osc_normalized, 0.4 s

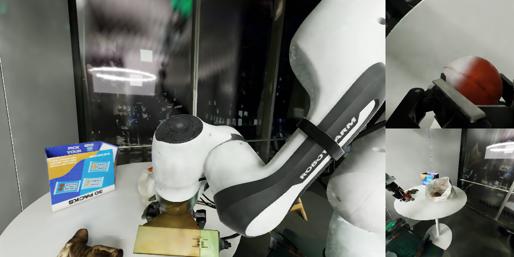R 330 250 99, 36 -27 -89, 67 74 5, 69. Camera 27 476 436, 74 -66 -14, -66 -75 4

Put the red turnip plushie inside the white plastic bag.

[0.068, -0.221, 0.232, -0.169, 0.109, 0.379, 0.34]
